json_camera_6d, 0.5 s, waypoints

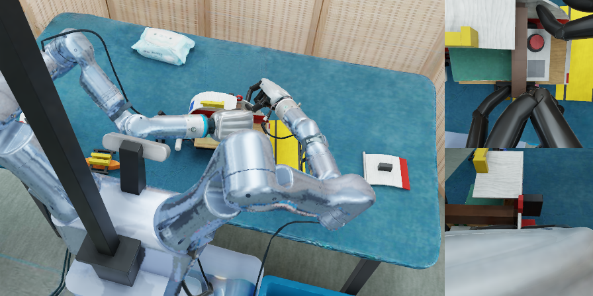R 65 -120 1245, -87 24 43, 7 -80 59, 2, tips -3 101 102, -23 105 134, -25 80 84, -39 82 69, -57 80 62. L 35 -42 1185, 2 37 93, 100 7 -5, 17, tips 24 95 110, 55 110 137, 46 80 85, 53 84 62, 67 80 48. Camera 1058, 1 -59 -80
{"right": {"position": [0.065, -0.120, 1.245], "rotation": [-0.486, -0.543, -0.685, 0.066, -0.804, 0.591], "gripper": 0.002, "thumb": [-0.003, 0.101, 0.102], "index": [-0.023, 0.105, 0.134], "middle": [-0.025, 0.080, 0.084], "ring": [-0.039, 0.082, 0.069], "little": [-0.057, 0.080, 0.062]}, "left": {"position": [0.035, -0.042, 1.185], "rotation": [0.084, -0.928, 0.362, 0.996, 0.071, -0.050], "gripper": 0.017, "thumb": [0.024, 0.095, 0.110], "index": [0.055, 0.110, 0.137], "middle": [0.046, 0.080, 0.085], "ring": [0.053, 0.084, 0.062], "little": [0.067, 0.080, 0.048]}}

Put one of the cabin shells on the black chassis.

{"right": {"position": [0.065, -0.108, 1.239], "rotation": [-0.490, -0.543, -0.682, 0.066, -0.803, 0.592], "gripper": 0.000, "thumb": [-0.003, 0.101, 0.103], "index": [-0.023, 0.105, 0.134], "middle": [-0.025, 0.080, 0.084], "ring": [-0.039, 0.082, 0.069], "little": [-0.057, 0.080, 0.062]}, "left": {"position": [0.033, -0.043, 1.187], "rotation": [0.076, -0.928, 0.365, 0.997, 0.065, -0.042], "gripper": 0.000, "thumb": [0.024, 0.095, 0.110], "index": [0.055, 0.110, 0.137], "middle": [0.046, 0.080, 0.085], "ring": [0.053, 0.084, 0.062], "little": [0.067, 0.080, 0.048]}}
